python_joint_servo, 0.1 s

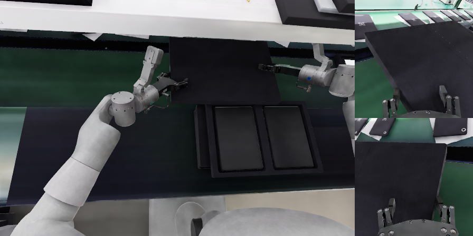R joints 28 41 -19 -85 60 54 6, 584 -252 157, 64 43 -64, 30 -90 -31, 71. L joints -21 45 37 -96 -64 25 -8, 526 120 153, 65 -64 -40, -55 -77 32, 71. Camera 157 198 753, 33 -12 -94, -5 -99 11
right.servo_j([0.488, 0.717, -0.340, -1.476, 1.055, 0.951, 0.101])
right.gripper.move(0.071)
left.servo_j([-0.369, 0.789, 0.639, -1.675, -1.112, 0.437, -0.140])
left.gripper.move(0.071)

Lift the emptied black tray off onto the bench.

right.servo_j([0.569, 0.666, -0.402, -1.382, 1.018, 0.927, 0.141])
left.servo_j([-0.414, 0.739, 0.646, -1.580, -1.081, 0.428, -0.193])
left.gripper.move(0.070)
